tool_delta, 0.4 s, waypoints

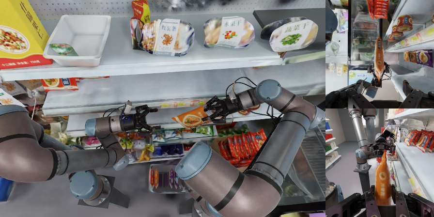R 210 723 411, -85 52 -11, -13 0 99, 38. L 2 715 388, 99 0 17, -17 0 99, 87. Camera 2042, 2 85 52, 100 -3 0

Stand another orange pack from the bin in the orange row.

R527501482500507499462 L528491613504494500479
